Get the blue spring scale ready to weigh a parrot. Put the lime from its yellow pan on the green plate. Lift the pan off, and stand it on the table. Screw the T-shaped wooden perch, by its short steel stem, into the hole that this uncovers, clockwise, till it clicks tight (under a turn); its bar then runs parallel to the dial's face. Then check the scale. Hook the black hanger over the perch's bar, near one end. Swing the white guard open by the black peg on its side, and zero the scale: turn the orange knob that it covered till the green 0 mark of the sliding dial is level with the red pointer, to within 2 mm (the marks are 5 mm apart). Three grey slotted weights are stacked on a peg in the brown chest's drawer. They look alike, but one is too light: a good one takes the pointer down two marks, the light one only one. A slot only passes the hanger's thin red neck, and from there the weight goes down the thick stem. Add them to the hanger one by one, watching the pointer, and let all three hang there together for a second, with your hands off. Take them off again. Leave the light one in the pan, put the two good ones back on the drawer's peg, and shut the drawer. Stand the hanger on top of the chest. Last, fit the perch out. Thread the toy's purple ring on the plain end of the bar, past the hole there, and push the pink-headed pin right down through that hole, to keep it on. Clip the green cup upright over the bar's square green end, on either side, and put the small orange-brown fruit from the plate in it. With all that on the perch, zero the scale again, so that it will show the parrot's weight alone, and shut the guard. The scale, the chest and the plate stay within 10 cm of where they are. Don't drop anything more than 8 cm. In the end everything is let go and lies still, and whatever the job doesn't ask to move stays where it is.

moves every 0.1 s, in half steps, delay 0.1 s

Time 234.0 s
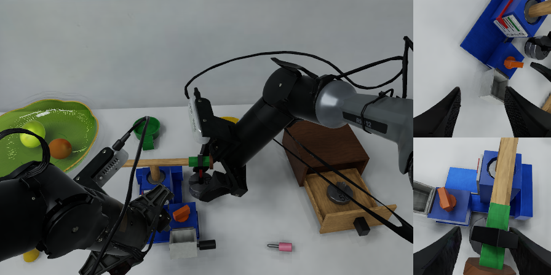C546 R492625340440579490482499598054 L477616310520592535567461563049

R500502507
R500502507
R500502507
R500502507
R500502504
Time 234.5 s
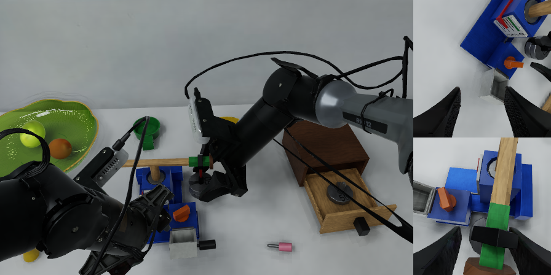C546 R492625340440579490482499598054 L477616310520592535567461563049

R500502504
hold
hold
hold
R500502500500500500495
R500502500500500500495
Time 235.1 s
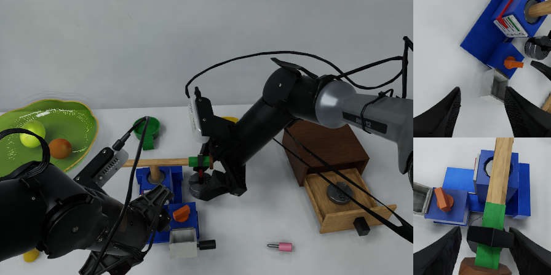C546 R492625341440579491483498599054 L477616310520592535567461563049

R500502500500500500492
R500500500500500500492
R501500498500500500492
R500500500500500500492
R500500500500500500492
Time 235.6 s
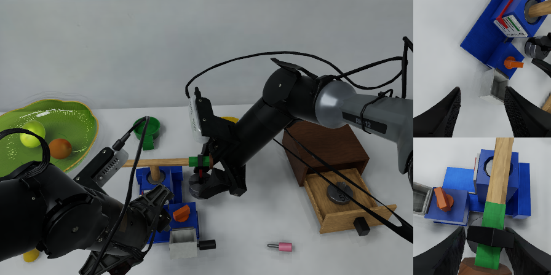C546 R492625341440579491483498599044 L477616310520592535567461563049

R501500498500500500492
R501500498500500500495
R501500498500500500495
R501486498500500500506
R501472498
